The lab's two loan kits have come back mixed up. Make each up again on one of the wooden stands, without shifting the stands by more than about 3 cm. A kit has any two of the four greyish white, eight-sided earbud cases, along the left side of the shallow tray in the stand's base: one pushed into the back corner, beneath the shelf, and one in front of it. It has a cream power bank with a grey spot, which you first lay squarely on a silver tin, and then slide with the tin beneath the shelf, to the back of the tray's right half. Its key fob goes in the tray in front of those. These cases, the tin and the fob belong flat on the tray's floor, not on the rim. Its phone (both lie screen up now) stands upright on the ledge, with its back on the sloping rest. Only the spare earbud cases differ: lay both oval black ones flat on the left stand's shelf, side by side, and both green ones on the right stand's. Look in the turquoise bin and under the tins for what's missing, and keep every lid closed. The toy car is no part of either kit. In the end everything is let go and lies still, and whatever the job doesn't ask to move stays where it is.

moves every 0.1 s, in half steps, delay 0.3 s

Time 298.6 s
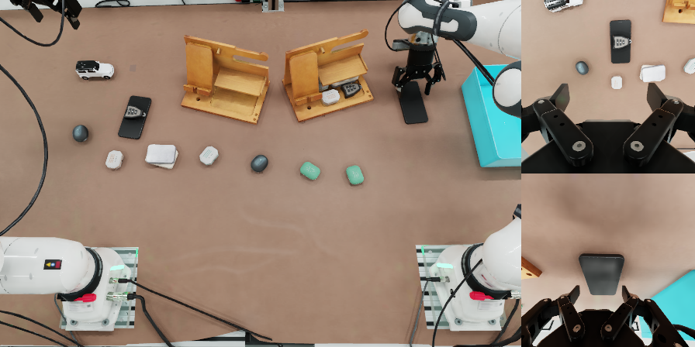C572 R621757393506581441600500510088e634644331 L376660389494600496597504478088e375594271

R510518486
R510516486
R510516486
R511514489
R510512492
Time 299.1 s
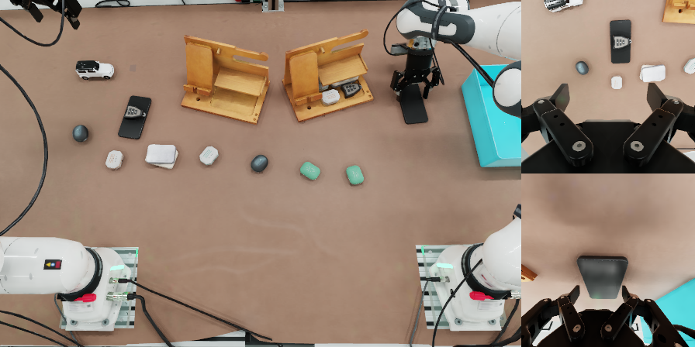C572 R620760391506581441600500510088e635644331 L376660389494600496597504478088e375594271

R511510494
R511510494
R509512496
R509514496
R509514496
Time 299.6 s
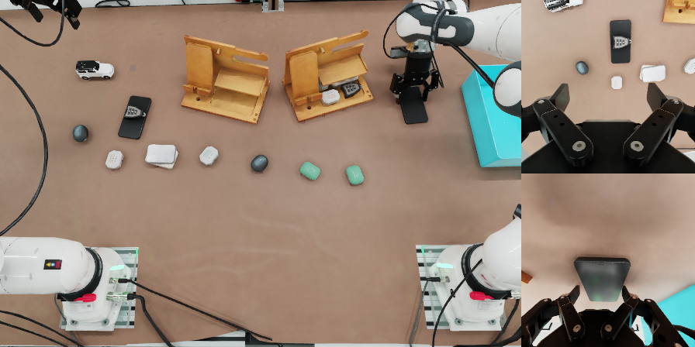C572 R620762390506581441600500510088e635644331 L376660389494600496597504478088e375594271

R509516496
R510518498
R510520498
R510520498
R510522498
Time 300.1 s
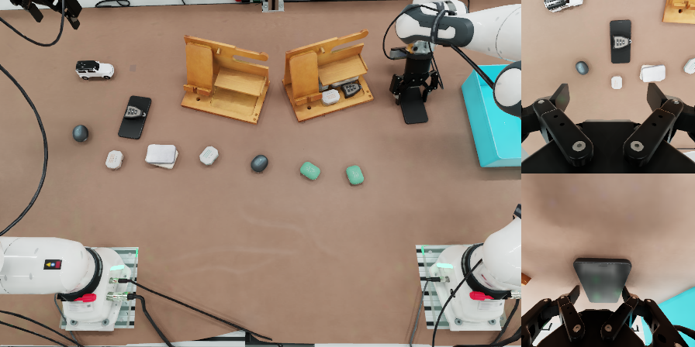C572 R620763390506581441599500510088e635644331 L376660389494600496597504478088e375594271

R500500500500500500500
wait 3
R504498500
R509494501504500499500
R509494501
R509494501
R509494501
R509494501
R509494501
R510496498
R509498495
R506500493
R504502494
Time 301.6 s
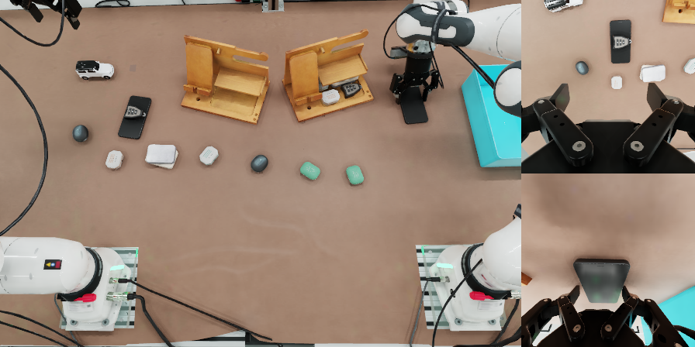C572 R620762390505581442600500510088e635644331 L376660389494600496597504478088e375594271

hold
hold
hold
hold
hold
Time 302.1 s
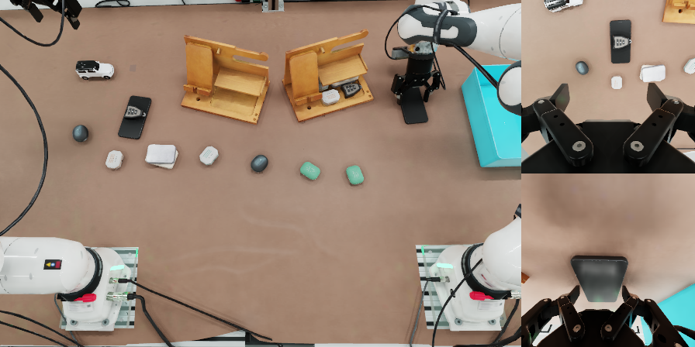C572 R621762389506582443600500510088e635642330 L376660389494600496597504478088e375594271

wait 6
R499500503500500500460
R499500503500500500460
R499500503500500500460
R498500501500500500460
R498500501500500500460
R498500501500500500460
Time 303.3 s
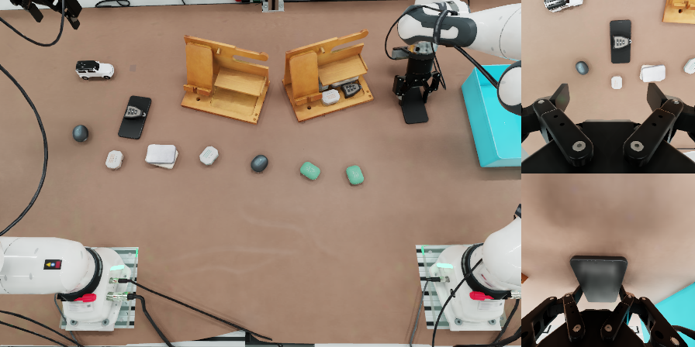C572 R622762390506582443599500510078e635642330 L376660389494600496597504478088e375594271

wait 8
R501478504
R500456506
R495414508
R488376507502500499490
R444364504516498503490
R400368502529496504490
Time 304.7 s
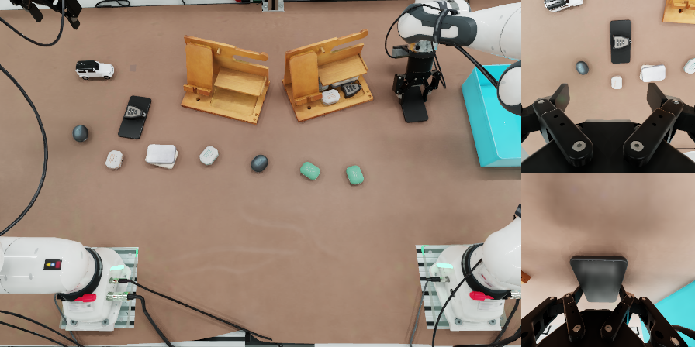C572 R622760391506582443599499510078e635641329 L376660389494600496597504478088e375594271

R359386489541494506490
R340406478548492508490
R336422468548492509490
R341430464549494511490
R349440468552496512490
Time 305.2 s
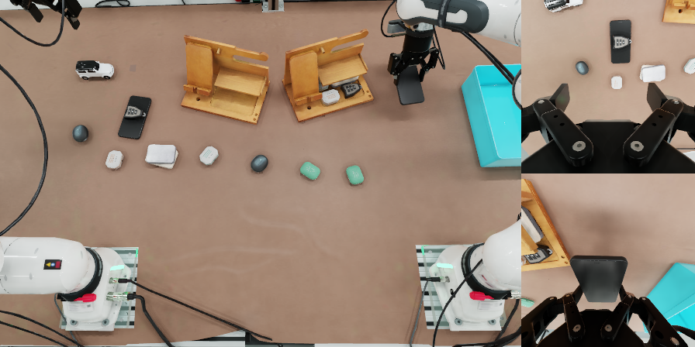C572 R608740398507591459599499514078e631628322 L376660389494600496597504478088e375594271

R351446473553496514490
R353454479554496514490
R352462483554494514490
R352472488556494513490
R349478491556492513490
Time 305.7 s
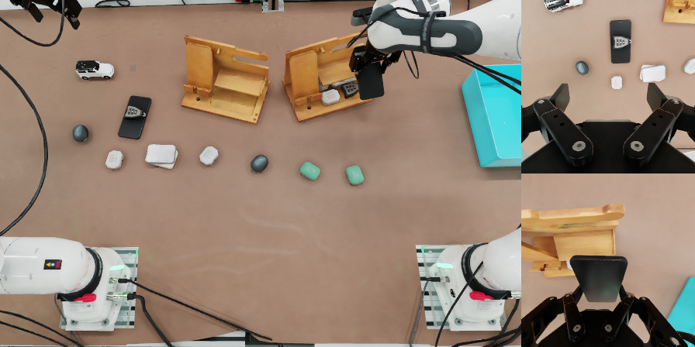C572 R573728397501600493598500521078e624611306 L376660389494600496597504478088e375594271

R354486498553494514490
R361492506551494515490
R398510524537496514490
R426532541525498510490
R458544552513500506490
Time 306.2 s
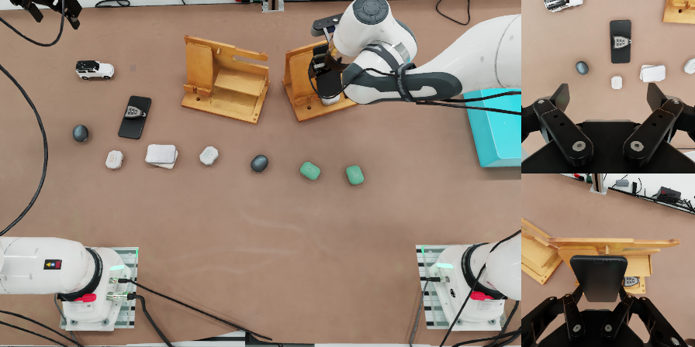C572 R541724397492595530596499528078e616607299 L376660389494600496597504478088e375594271

R476548561508502505490
R484534553504504505490
R487518539504504505490
R488504526
R492496518
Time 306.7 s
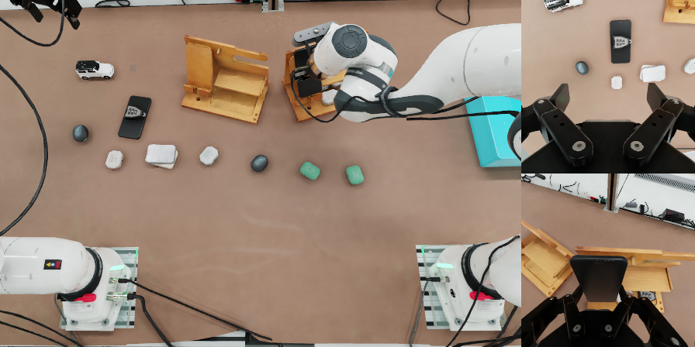C572 R530728400487590542595499531078e609611301 L376660389494600496597504478088e375594271

R492494514
R494496513
R495498510
R498502507
R500504504
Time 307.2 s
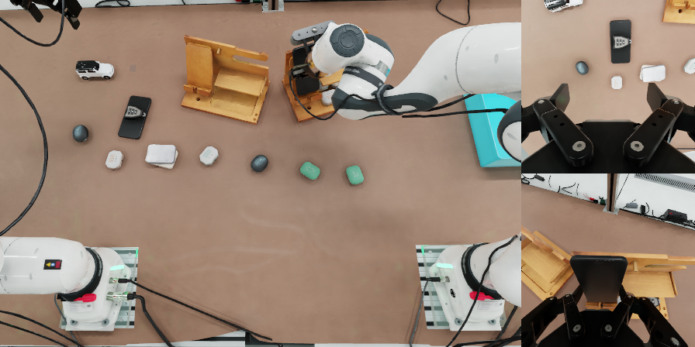C572 R529730403487589543595499531078e608614303 L376660389494600496597504478088e375594271

R499504503
R499504503
hold
hold
hold
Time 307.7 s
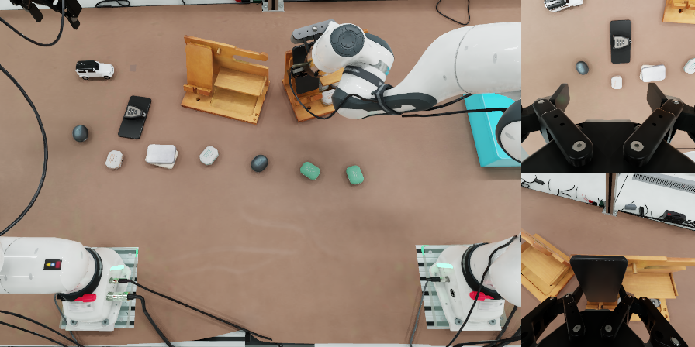C572 R528730404486589544596500530078e608614303 L376660389494600496597504478088e375594271

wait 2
R501506497
R501514497
R502522495498498501490
R502526495
R503528497
R504528499
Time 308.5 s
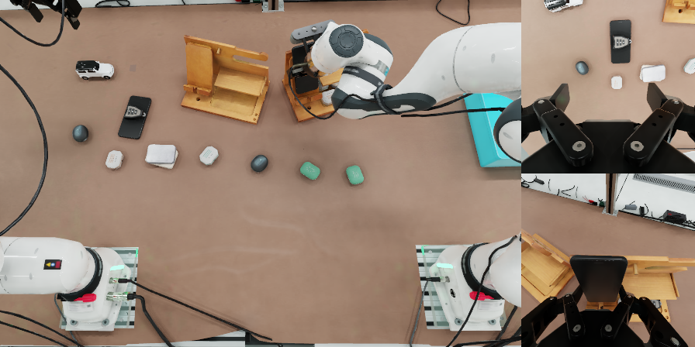C572 R528731404486589544595500530078e608615304 L376660389494600496597504478088e375594271

R504520499
R502510499
hold
hold
hold
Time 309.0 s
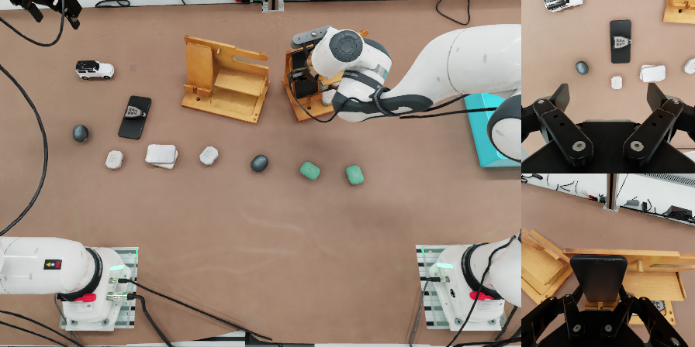C572 R528735404486589543595501531078e607616306 L376660389494600496597504478088e375594271

hold
R502500499500500500514
R502500499500500500510
R502500499500500500511
R502500499500500500506
R503502497
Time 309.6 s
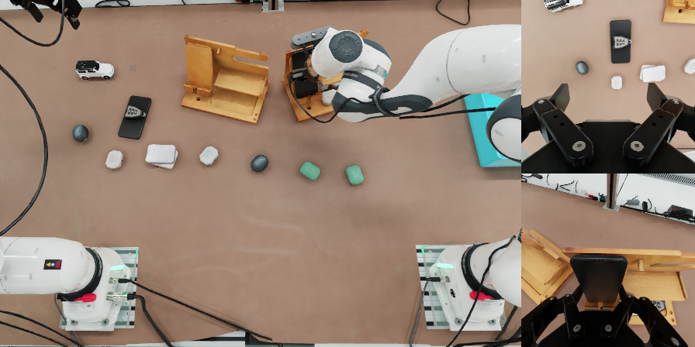C572 R528736404485589543595501531079e607617306 L376660389494600496597504478088e375594271

R502504495
R502504495
R502504495
R504504494
R505504496
R505504496
R508492482
R512480465
R521456438
R529432412
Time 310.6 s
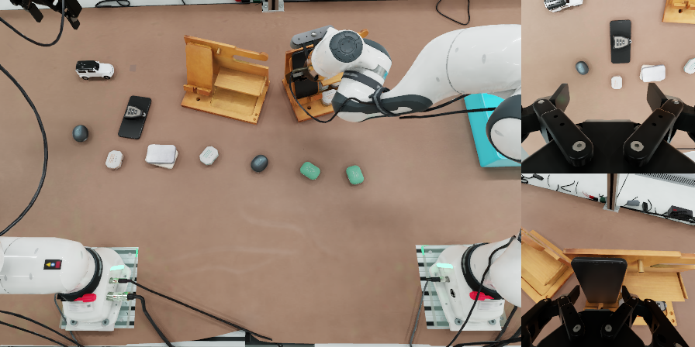C572 R528736404485589543595501531088e607616305 L376660389494600496597504478088e375594271

R532430370495488498500
R534440335490476495500
R528470310482462492500
R527498301479452489500
R527524306478448487479
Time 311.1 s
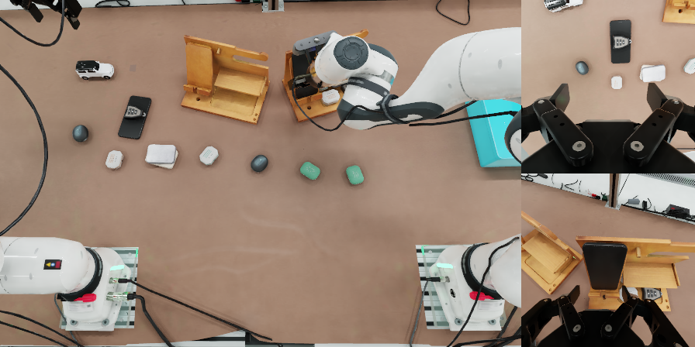C572 R529732396485589543595501532088e609611300 L376660389494600496597504478088e375594271

R524542315480446486479
R519556326480448486481
R516564333482448486500
R512566356484454487500
R509568377488460490500
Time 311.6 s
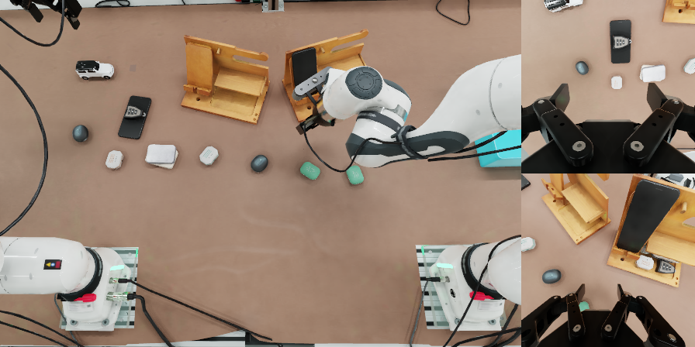C572 R531734357483595524580499559068e615601287 L376660389494600496597504478088e375594271

R505560419491472493500
R496558450495480498500
R492540479498488501500
R490526495499494503500
R490514502
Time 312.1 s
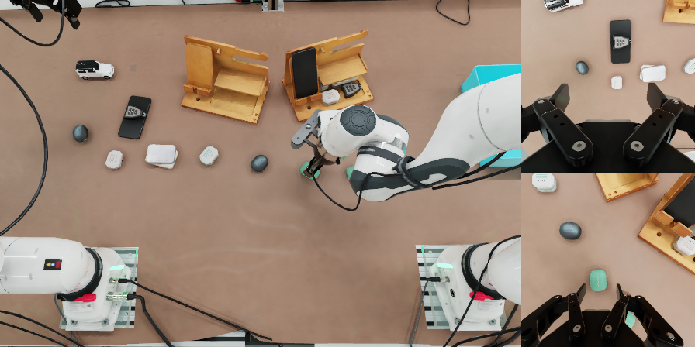C572 R534747332488599512563499577067e614601285 L376660389494600496597504478088e375594271

R487504505
R487500505
R486498503
R489500504
R491500504
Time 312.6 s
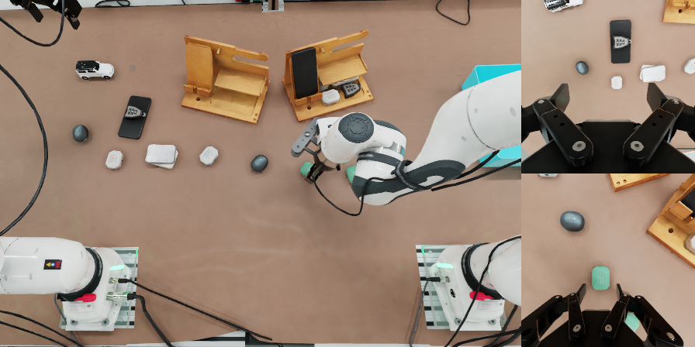C572 R534752330488599511560499580067e612602288 L376660389494600496597504478088e375594271

R493502503
R496504501
hold
hold
hold
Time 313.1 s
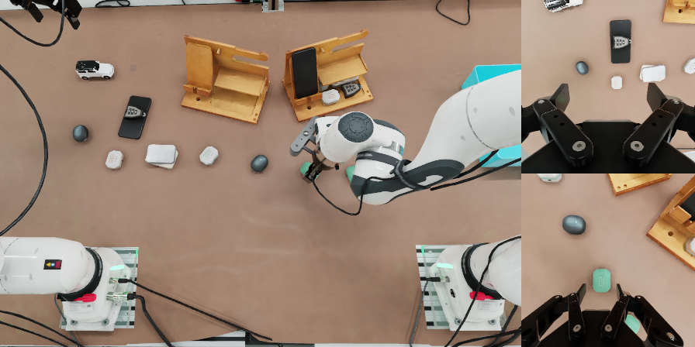C572 R533751330487598511560499580067e612603288 L376660389494600496597504478088e375594271

hold
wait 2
R498510501
R496522501500498500500
R494534502
R493544503498498501500
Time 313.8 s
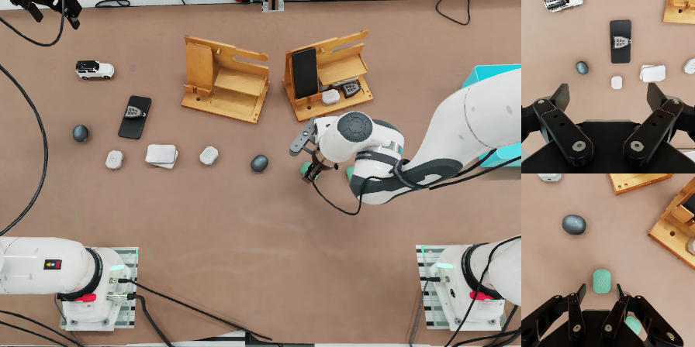C572 R532752330486599511560500580067e611603289 L376660389494600496597504478088e375594271

R491546504
R489544504
R490530502
R492516501
R494504500
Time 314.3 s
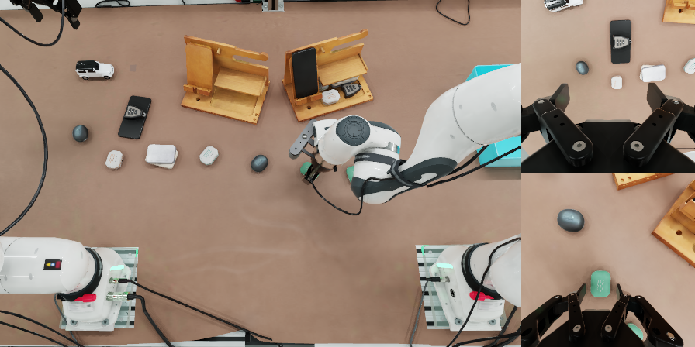C572 R532757331486598511559499581067e609606292 L376660389494600496597504478088e375594271

R496498501
R498496501
hold
hold
hold
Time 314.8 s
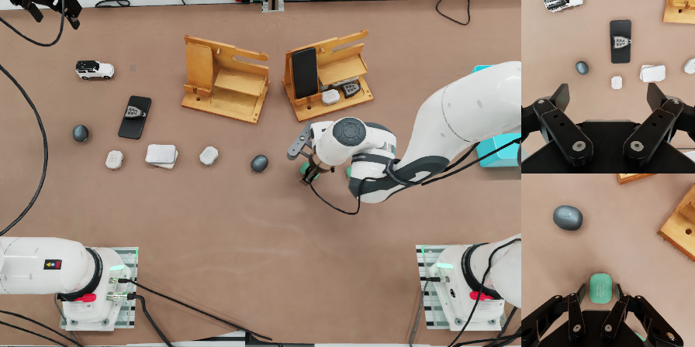C572 R531761331486599510559500581067e607608295 L376660389494600496597504478088e375594271

R502498499500500500460
R503498501500498500460
R503498501500498500460
R503498501500498500460
R503498501500498500460
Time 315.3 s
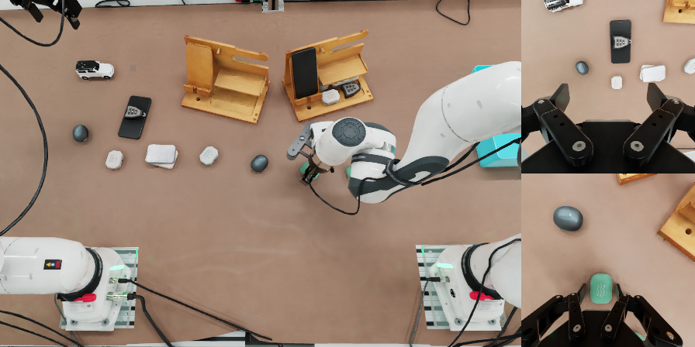C572 R531761331486599510559500581057e606608295 L376660389494600496597504478088e375594271

R503498501500498500460
R503498501500498500460
hold
hold
hold
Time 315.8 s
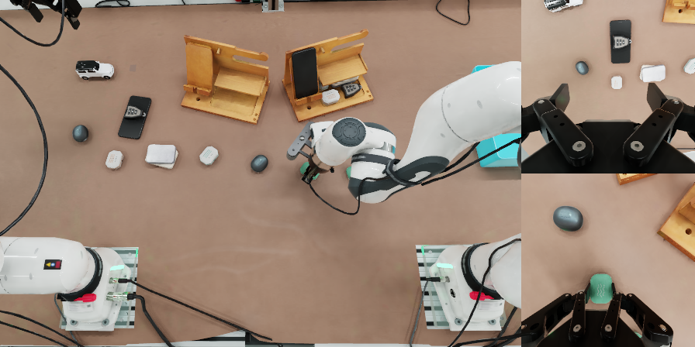C572 R531761331486599510559500581045e606608295 L376660389494600496597504478088e375594271

hold
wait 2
R499498496
R499498496
hold
hold
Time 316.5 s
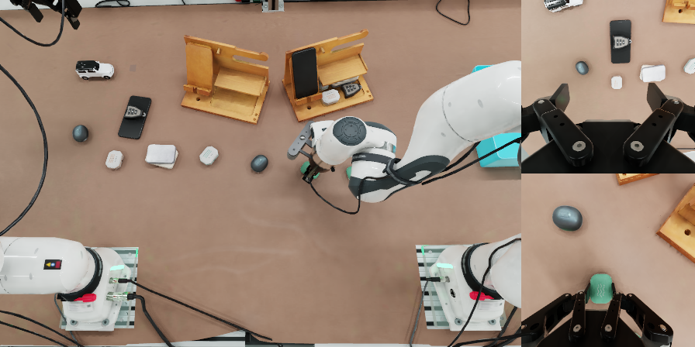C572 R531761332486598510558500581045e607608295 L376660389494600496597504478088e375594271

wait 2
R502476499
R504452499
R513418523499508498490
R529392547499514498490
R545390590497526499490
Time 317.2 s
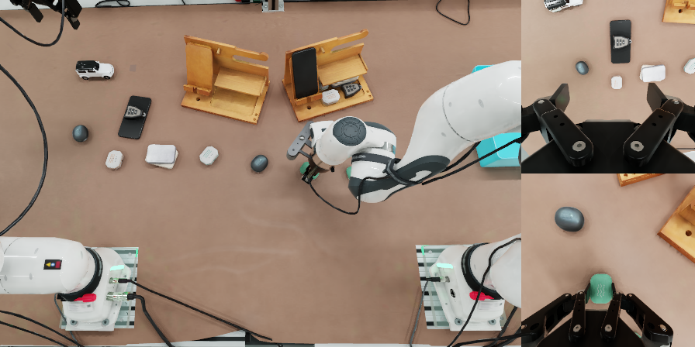C572 R530760331485598510558501582045e608608294 L376660389494600496597504478088e375594271

R558400624498534501490
R561418644496538501490
R554432653493540505490
R546448656492542507490
R539458659490542508490
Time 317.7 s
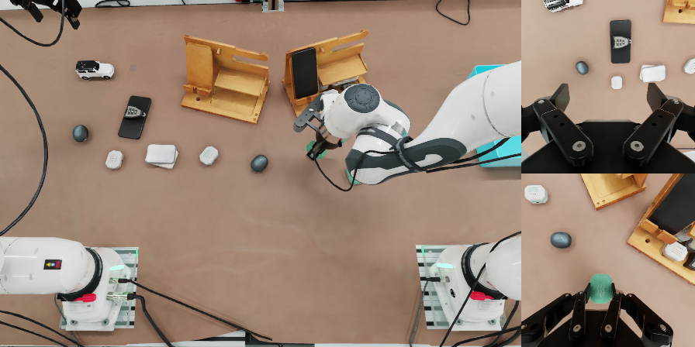C572 R536743346486598511568502573045e616602289 L376660389494600496597504478088e375594271

R536474662490542508490
R531492666489542511490
R523510669490544512490
R522524671488546513490
R505542654489538511490
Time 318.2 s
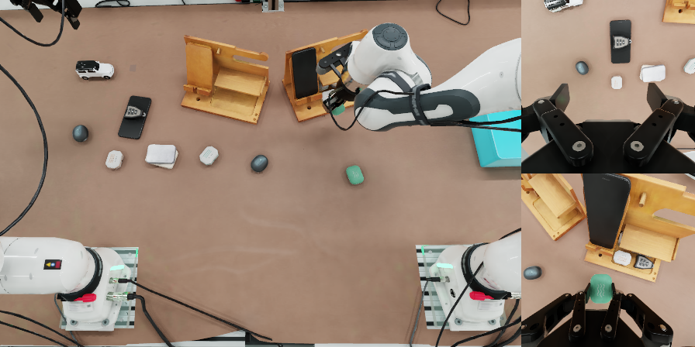C572 R549731373487598514583503555045e622601290 L376660389494600496597504478088e375594271

R489556639491530510490
R471560605492520507490
R464562580491514505490
R465548550493508503490
R470534528496506500490
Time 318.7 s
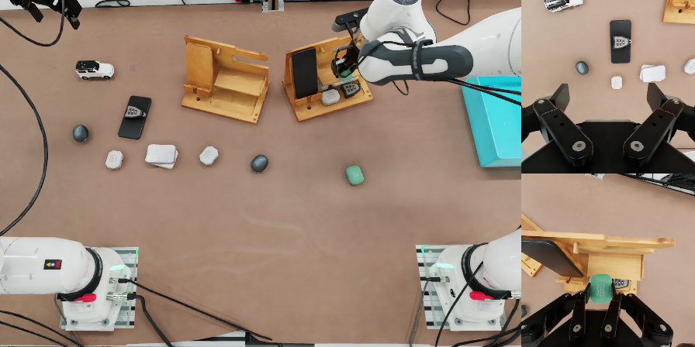C572 R557732404484598515593510534045e623611305 L376660389494600496597504478088e375594271

R478522515497506499490
R486514508497506497490
R489512506497506497490
R491514505497506497490
R491514505
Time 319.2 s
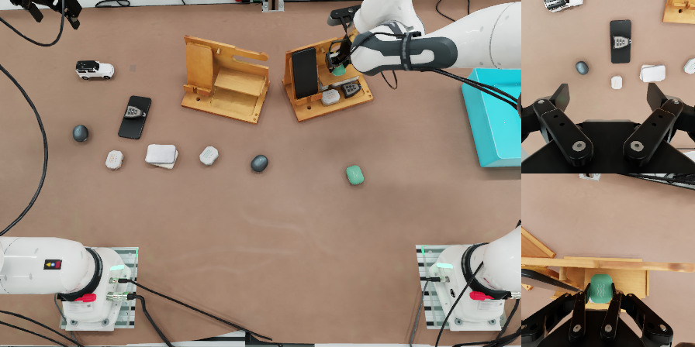C572 R554737411482597514594513532045e622618313 L376660389494600496597504478088e375594271

R491514505
R495512504
R500506504
hold
R503496501
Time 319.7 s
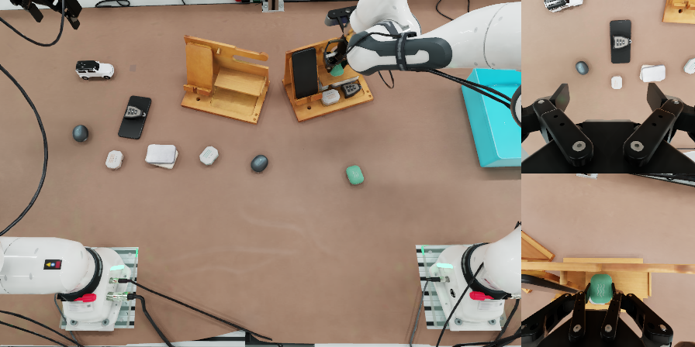C572 R553738412484598513595512529045e620619314 L376660389494600496597504478088e375594271

R501494497
R501496497
R502496495
R502498495
R502498495
